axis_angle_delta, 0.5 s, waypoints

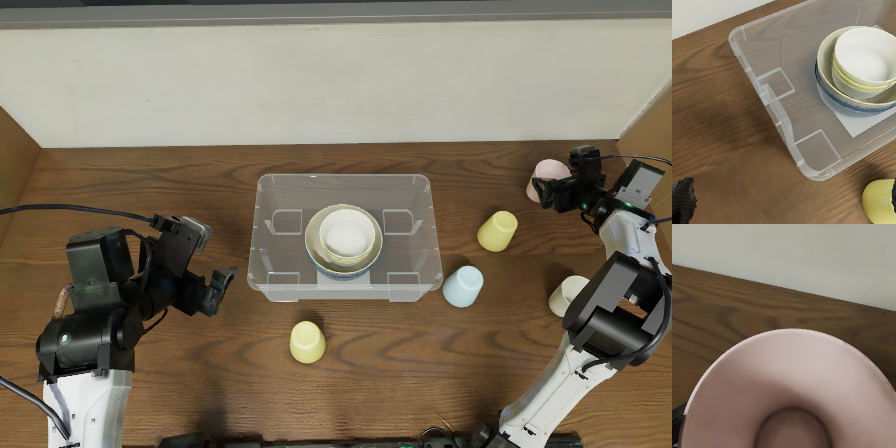R 543 -487 142, 83 24 -50, 28 -96 1, 78. L 290 214 287, 67 -38 -64, -49 -87 0, 92. Camera 21 20 883, 49 -2 -87, -3 -100 1

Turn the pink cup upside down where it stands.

right position: -0.4 0.2 4.0; rotation: 0.99 -0.10 0.06 0.4; gripper: 7.4
left position: -0.1 0.1 0.0; rotation: -0.30 -0.48 0.82 0.1; gripper: 9.3
